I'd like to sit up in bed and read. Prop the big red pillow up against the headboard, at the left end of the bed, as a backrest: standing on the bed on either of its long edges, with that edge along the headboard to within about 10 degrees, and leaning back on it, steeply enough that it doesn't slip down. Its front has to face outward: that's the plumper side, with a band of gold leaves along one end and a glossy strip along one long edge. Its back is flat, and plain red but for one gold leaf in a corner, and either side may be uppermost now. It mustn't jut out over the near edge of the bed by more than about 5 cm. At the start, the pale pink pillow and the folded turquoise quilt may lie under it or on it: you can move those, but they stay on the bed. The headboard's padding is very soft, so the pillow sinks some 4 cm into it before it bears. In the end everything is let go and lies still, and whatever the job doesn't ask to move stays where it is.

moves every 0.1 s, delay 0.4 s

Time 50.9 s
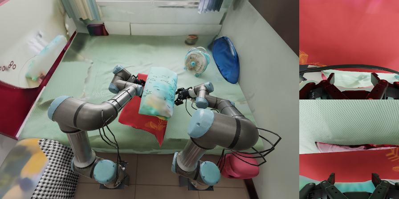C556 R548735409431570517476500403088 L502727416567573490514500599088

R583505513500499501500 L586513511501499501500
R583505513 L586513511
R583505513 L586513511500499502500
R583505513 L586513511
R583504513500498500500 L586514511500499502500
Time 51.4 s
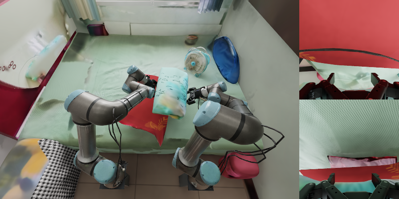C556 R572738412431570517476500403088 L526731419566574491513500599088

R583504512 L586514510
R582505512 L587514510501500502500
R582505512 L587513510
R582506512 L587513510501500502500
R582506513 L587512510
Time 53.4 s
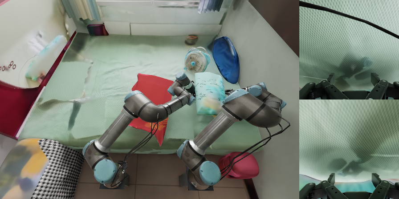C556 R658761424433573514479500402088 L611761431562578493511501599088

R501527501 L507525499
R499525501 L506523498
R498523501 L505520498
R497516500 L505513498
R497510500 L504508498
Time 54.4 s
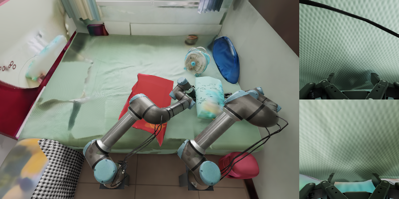C556 R662775425434574514479500402088 L615776432562578493511501599088

R497500501 L504497498
R497500501 L504497498
R497500501 L504497498
R497500501 L504497498
R497500501 L504497498
R497499501 L504497498
R497499501 L504497498
R504499500500500498500 L498497499501500501500
R510498499499500496500 L491496500501500503500
R517498498499500493500 L484496501501500504500
R522497497498500491500 L479494502501500506500
R527495497498500489500 L475494504501500506500
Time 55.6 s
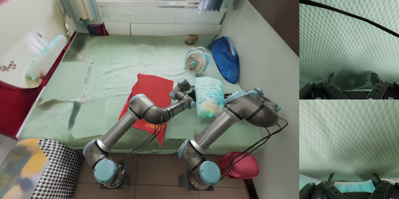C556 R662775425434574514479500402088 L615776432562578493511501599088

R529495497498500488500 L472494505501500507500
R530492497498500488500 L472491505501500507500
R530489497498500487500 L472489504501500508500
R528476497498500486500 L473477504502500510500
R526465497498500486500 L475466504502500512500
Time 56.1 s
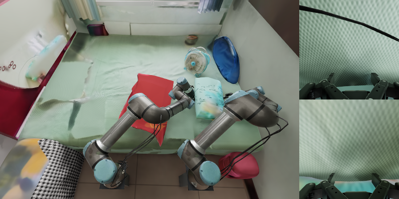C556 R668775424440579512480499402088 L609776432557582493511501599088

R522461498498500487500 L479462503502500511500
R518461498498500489500 L483462503501500511500
R512471499499500492500 L489470502501500507500
R508480500499500495500 L494478501501500505500
R504488500500500497500 L498486501
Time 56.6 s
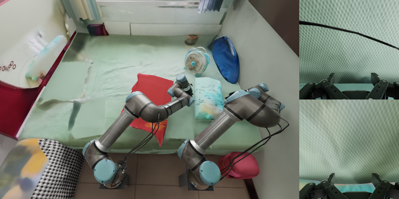C556 R676770423451586510480500402088 L601770433549587494511500599088

R502492500 L500491501
R501495500 L501494501
R501496500 L501495501
R500498500 L501496500
L501497500
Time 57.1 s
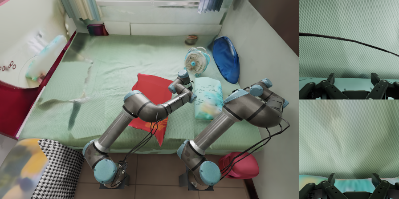C556 R679764422456590509480500402088 L598764434543590495511500599088

hold
hold
hold
hold
hold
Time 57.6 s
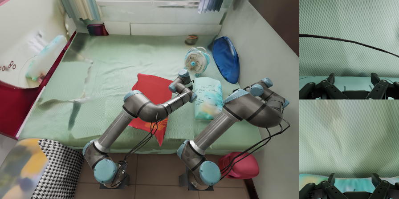C556 R679762422457590509480500402088 L598762434543590495511500599088

R500490498500501498500 L494495495
R501480495500502496500 L487490489
R499460486500503493500 L477482480499504503500
R498443479501504489500 L468476473498508507500
R493425467501505487500 L462473468496516513500
R488412457501506485500 L458473465494523519500
R482405447501507484500 L456474464493528523500
R477402441502507483500 L456474464493532526500
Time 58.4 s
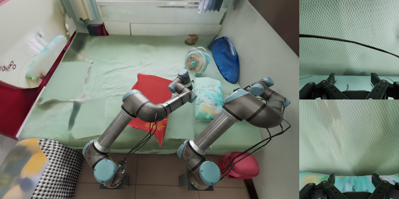C556 R678756421461591510478501402088 L595759431542591495513500599088

R472403435502507483500 L455475464492533527500
R468404432502506484500 L454477464492534528500
R464407430501506484500 L454480464492534528500
R461408429501506485500 L454484465492534528500
R457411427501506485500 L455486466492534528500
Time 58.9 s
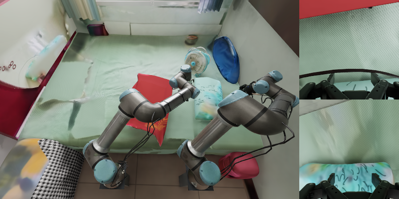C556 R674729407477596513472506404088 L583751421518597482537511592088

R454413427501506485500 L456488467492534528500
R450415426501506485500 L458490469491534529500
R447417426501506485500 L459492470491534529500
R443419427501506485500 L461494472491534529500
R440421427501507484500 L462496473492534528500
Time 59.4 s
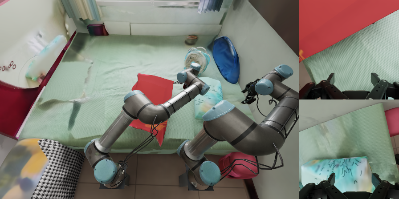C556 R662701386494599515468512406088 L569745411482595475560531573088

R435425430501507483500 L465499475492534528500
R430428432502507483500 L467502477492534528500
R431437440502507483500 L470506479492534529500
R433446448502506484500 L472508481492534529500
R444460460501505487500 L476511484492534529500
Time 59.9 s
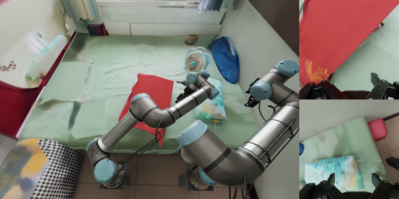C556 R645675365511598515465518408088 L557743402447583481569555547088

R454471471501504490500 L478514486492534529500
R469482481500503493500 L483516489492534528500
R481489489500502496500 L486518491492534528500
R490494494 L490517494493529524500
R495497497 L494515496494524520500
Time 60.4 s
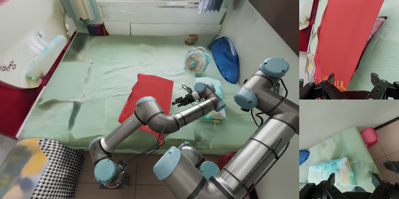C556 R625658350528595516462526411088 L548745397422562499561577518088

R498498498 L496511498496516514500
L498508498497510509500
L498506499498506506500
L498504499499503503500
L499503499
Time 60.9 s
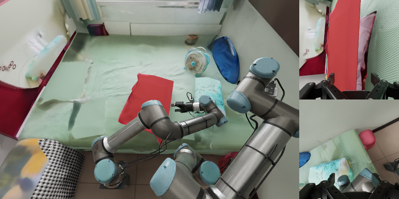C556 R620656347531594515462527412088 L545749395412542522542591497088

L499503500
L499502500
hold
hold
hold
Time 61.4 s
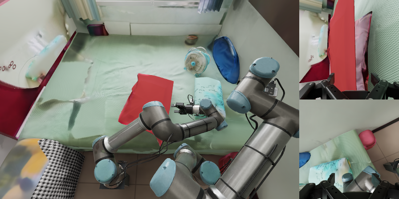C556 R620656347532594515462527412088 L545750394411538526538592494088

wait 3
L492502502501501503500
L483504504503503506500
L474506507504505510500
L467507509505506512500
L466505510505506512500
L466504509505506511500
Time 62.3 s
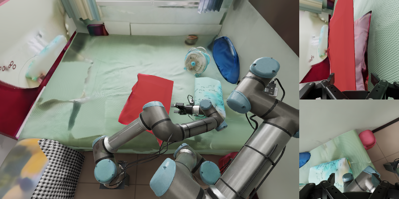C556 R620656347532594515462527412088 L544751394411537526537593494088

L468503509504506510500
L469502509504506509500
L471501508504506508500
L473501508503505508500
L480500506503504506460
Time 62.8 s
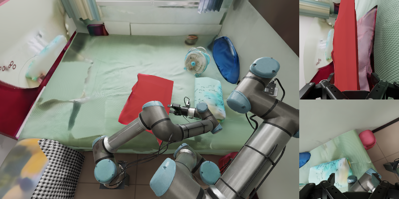C556 R620656347532594515462527412088 L534754397409524533525597497088

L487499504502502504460
L492498502501501502460
L496498501
L498498501500501500460
L499498501500500500460
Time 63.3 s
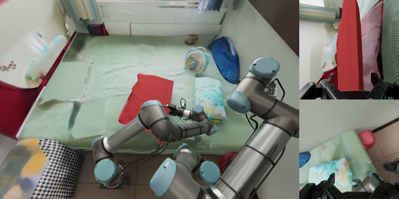C556 R620656347532594515462527412088 L527755399409516539517599500088

L499498501500500500460
L500498501500500500460
L500498500500500500460
hold
hold
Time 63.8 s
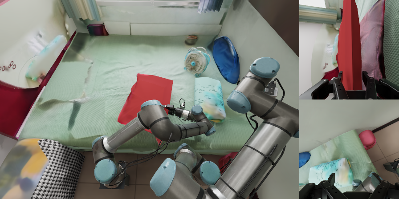C556 R620656347532594515462527412088 L526755400409515539516599500052

hold
hold
hold
hold
hold
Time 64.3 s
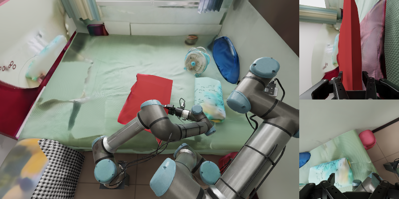C556 R620656347532594515462527412088 L525754400409515539516599500051

hold
L497493501499500494490
L493486502497500488490
L482476504495500480490
L472469507493500474490
L459463511492500470490
L449459514491500468490
L441456516490500467490
L435453518489499467490
L433449519489499467490
L432447519489499467490
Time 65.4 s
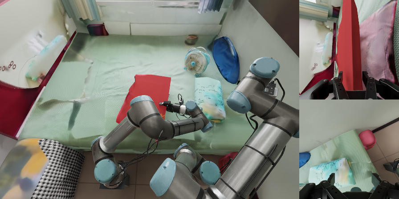C556 R620656347532594515462527412088 L518745402416539537539592493052

L433444519490499466490
L433442519491499466490
L431443519491499466490
L428444519492499466490
L424447520492499466490
